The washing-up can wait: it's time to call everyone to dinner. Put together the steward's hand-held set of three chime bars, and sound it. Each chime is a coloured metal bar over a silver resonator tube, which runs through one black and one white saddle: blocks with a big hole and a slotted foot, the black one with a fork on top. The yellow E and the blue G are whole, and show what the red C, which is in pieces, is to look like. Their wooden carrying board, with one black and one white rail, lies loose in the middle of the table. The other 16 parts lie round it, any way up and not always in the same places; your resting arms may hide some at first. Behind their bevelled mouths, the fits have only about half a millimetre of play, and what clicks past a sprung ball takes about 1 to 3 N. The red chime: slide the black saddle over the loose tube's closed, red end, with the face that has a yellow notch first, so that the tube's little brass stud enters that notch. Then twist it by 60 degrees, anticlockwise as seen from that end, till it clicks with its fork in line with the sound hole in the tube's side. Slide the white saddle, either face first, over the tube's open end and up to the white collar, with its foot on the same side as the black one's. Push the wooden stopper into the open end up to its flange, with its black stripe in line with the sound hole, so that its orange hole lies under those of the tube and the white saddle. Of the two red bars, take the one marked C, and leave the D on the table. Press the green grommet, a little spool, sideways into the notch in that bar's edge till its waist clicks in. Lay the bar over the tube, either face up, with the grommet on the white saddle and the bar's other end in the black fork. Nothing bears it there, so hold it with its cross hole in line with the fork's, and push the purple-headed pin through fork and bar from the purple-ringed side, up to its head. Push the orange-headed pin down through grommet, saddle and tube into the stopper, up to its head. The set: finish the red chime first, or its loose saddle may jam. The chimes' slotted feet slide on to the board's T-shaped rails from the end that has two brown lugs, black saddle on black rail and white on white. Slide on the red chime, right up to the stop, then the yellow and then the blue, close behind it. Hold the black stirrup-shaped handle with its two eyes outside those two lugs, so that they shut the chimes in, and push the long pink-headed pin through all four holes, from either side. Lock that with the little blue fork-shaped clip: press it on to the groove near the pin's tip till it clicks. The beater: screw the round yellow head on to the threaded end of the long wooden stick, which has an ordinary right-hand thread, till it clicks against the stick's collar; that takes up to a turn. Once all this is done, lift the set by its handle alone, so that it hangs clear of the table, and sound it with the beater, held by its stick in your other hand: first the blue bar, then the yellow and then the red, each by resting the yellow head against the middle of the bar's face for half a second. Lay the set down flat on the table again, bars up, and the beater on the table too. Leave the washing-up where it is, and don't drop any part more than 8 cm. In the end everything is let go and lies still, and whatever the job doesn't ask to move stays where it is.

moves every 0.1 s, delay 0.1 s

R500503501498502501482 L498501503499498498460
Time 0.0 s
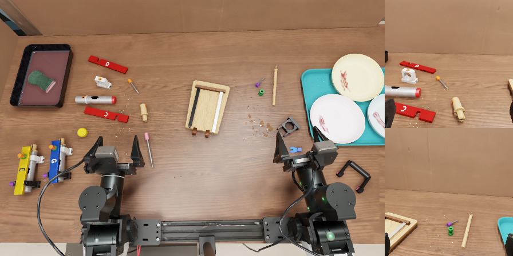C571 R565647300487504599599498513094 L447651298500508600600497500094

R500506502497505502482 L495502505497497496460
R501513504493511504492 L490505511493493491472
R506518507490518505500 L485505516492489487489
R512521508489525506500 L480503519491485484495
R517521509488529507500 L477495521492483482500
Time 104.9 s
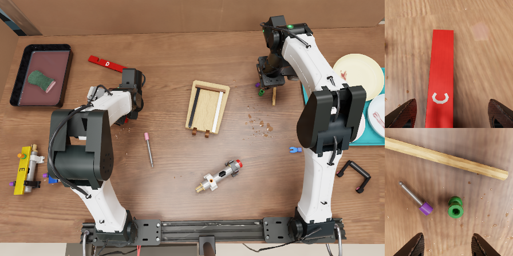C571 R559683354499600503510503401040 L419691335430569519522496597059

R503520494 L494512493496501500500
R503520494498501499500 L493513492496501500500
R503520493 L494514492496501500500
R503519493 L495514490495501500500
R503519493497501499500 L496515489495501500500
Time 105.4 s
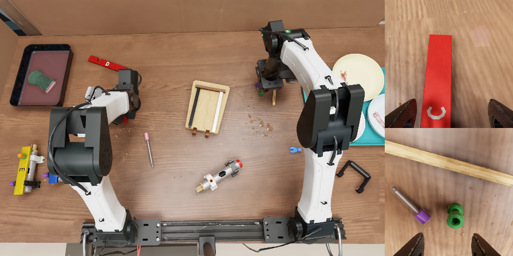C571 R559687354499600503510503401040 L416692336430568520522495597059

R503519494497501499500 L495515489495501499500
R503518494497500499500 L496514488495501499500
R503517493497500499500 L498512487494501499500
R503517492496501499500 L501512487494502499500
R503516492496501499500 L502511488495502499500
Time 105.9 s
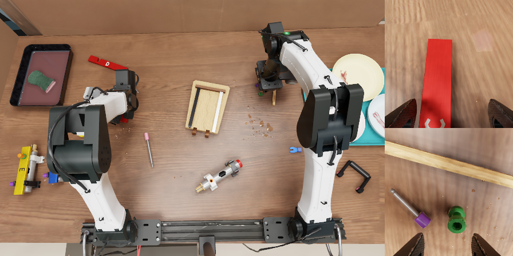C571 R559689354499600504510504401040 L414694337429568520522495597059

R503515493497501499500 L502511487495501499500
R503515493497500499500 L502511487495501499500
R502512494497500499500 L502509489496501499500
R502507496 L502506493497501499500
R502503499 L502503497
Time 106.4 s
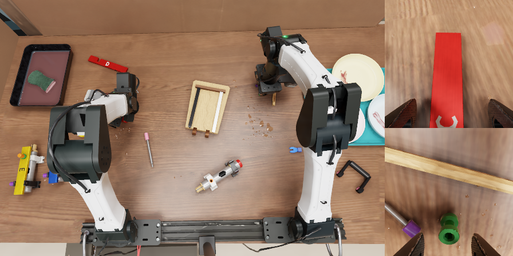C571 R559692352499600501510501400040 L414696334430569518523499597059

hold
hold
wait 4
R500500500500500500461 L501501500500500499460
R500500500500500500461 L501501500500500499460
R500500500500500500486 L501501500500500499461
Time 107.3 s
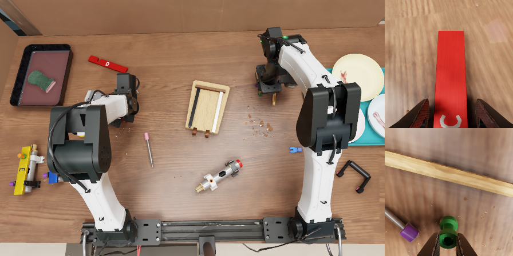C571 R559692352500600501510501400015 L414696333430569517523500597032

R500500499500500500486 L501501500501500499474
R500500499500500500486 L501501501501500499475
L501501500500500499475
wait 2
R500494499 L501494501
R500488498 L501487502
R495479495501498502490 L506476502501500498490
R490470494504497504490 L510466503501500496490
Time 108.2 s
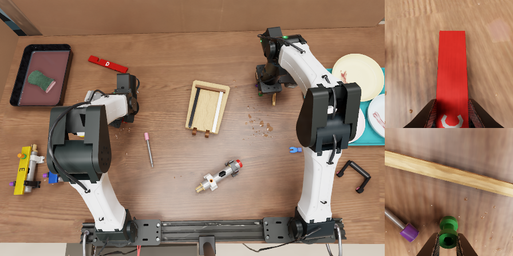C571 R559692352500600501510501400016 L414696332430569515524502597026

R483465486508494508490 L518460505502499492490
R474460481512491513490 L525456509504499489490
R468458479516489517490 L533453512506498487490
R463460476517487518490 L536451513507496485490
R466468480512488515490 L527457516509496489490
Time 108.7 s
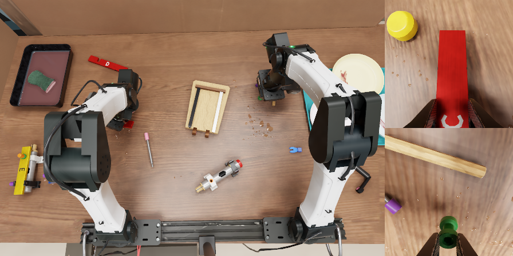C571 R557687344491599510513511402016 L423690324442582502525515596026

R464470478511487515490 L528460514509496488490
R463471477513487517490 L532461508505496486490
R467472477512488515490 L529462509506496488490
R464468477513487516490 L533462511507496486490
R462468476515486517490 L536462507505496485490
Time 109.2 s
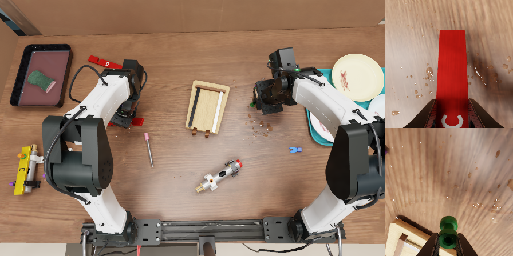C571 R548682335475594522521527406016 L435684321460591492523518596026

R466471477512487516490 L531465508505497487490
R465470475513487516490 L534466509505497485490
R463469474515486518490 L537466505503496484490
R466472474512487515490 L531469506504497486490
R465471473512486516490 L535472505503497485490
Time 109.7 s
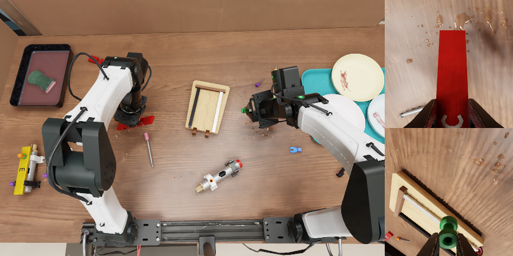C571 R540676326457584533524546414016 L448678317480596482523522595026

R464470471514486517490 L538473501501497483490
R468473473511487515490 L533475503502497486490
R467471471511487516490 L536478502501497484490
R465471470513486518490 L539478499499497482490
R469474472510488516490 L534480501500497485490
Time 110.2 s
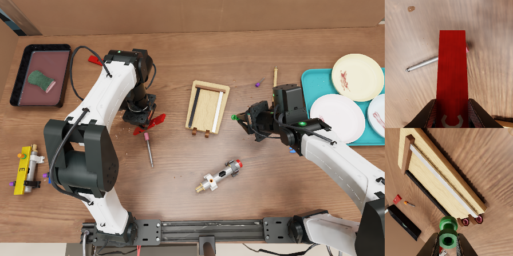C571 R531671318441570540526563427016 L461673312501597474524525594026

R468474469509487516490 L537483500499497484490
R467472467511487517490 L541484497497497482490
R471475470509488515490 L534486499498498485490
R471475467509487516490 L538488498497498483490
R469474465511486517490 L541489496496498481490
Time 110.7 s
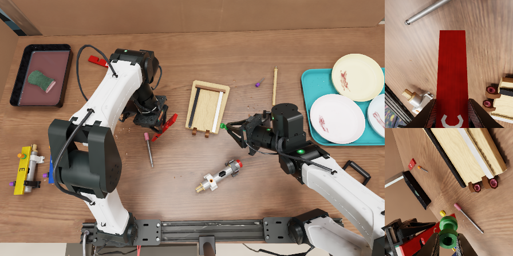C571 R521665308426552542521578441016 L474670308522592467526527593026

R473478468507488514490 L535490497496498485490
R474478467507487514490 L538492493495498483490
R472476466510487515490 L541494490493498481490
R476480469508488513490 L534496491494498484490
R481485475505489510490 L537499490493498483490
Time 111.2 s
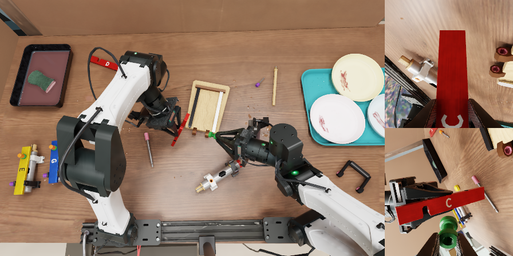C571 R512659299413531539513589457016 L487669305542582461530528591026

R485487483504491509490 L537499490493498482490
R486489485504491508490 L535499490493498484490
R491496489501492505490 L532498491494499485490
R494497492500493503490 L528498493495498486490
R495495494500494502490 L525499493495499488490
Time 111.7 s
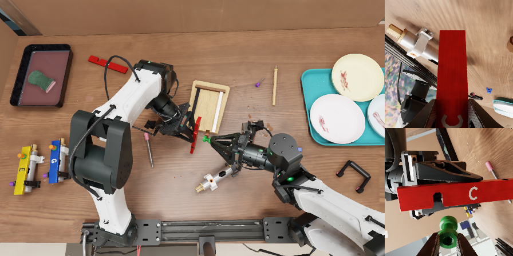C571 R509656296409521536507593463016 L499670301557568455534530589026

R496493495501494502490 L521499494496499490490
R496492496502495503490 L518498495497499491490
R496492497502495503490 L514497497498499493490
R497492497502496502490 L513498497498500494490
R497493496501496502490 L513499498498500494490
